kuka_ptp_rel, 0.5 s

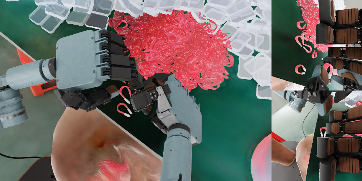R joints 145 -86 -2 70 -5 -42 -54, 462 -8 72, -57 62 -55, -71 -4 70, 6, tips -70 -82 98, -69 -100 104, -44 -101 96, -14 -82 62, 5 -92 53. L joints -100 -107 -98 41 -120 -74 -28, 471 21 88, 29 -41 -86, 81 -38 45, 17, tips -67 82 99, -72 114 108, -45 113 101, -12 82 61, 8 92 52. Camera 287 -141 756, 27 20 -94, 62 -79 1

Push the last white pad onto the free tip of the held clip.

R: PTP_REL {A1 0.38, A2 -0.55, A3 -0.12, A4 -0.63, A5 0.46, A6 0.10, A7 -0.06}
R: GRIP(4.3)
L: GRIP(14.5)
